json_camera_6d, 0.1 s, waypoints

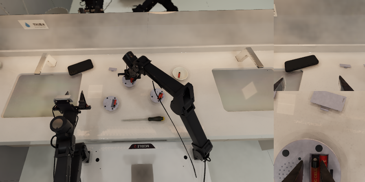R -37 -87 923, -22 14 97, 97 -9 24, 20. L -294 12 717, -2 -87 50, 100 -4 -3, 64. Camera 826, -1 -48 -88
{"right": {"position": [-0.037, -0.087, 0.923], "rotation": [-0.123, -0.986, 0.110, 0.967, -0.094, 0.235], "gripper": 0.020}, "left": {"position": [-0.294, 0.012, 0.717], "rotation": [-0.048, -0.494, -0.868, 0.999, -0.038, -0.034], "gripper": 0.064}}

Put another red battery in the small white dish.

{"right": {"position": [-0.037, -0.085, 0.925], "rotation": [-0.125, -0.986, 0.110, 0.968, -0.097, 0.231], "gripper": 0.021}, "left": {"position": [-0.294, 0.012, 0.718], "rotation": [-0.051, -0.489, -0.871, 0.998, -0.047, -0.032], "gripper": 0.064}}
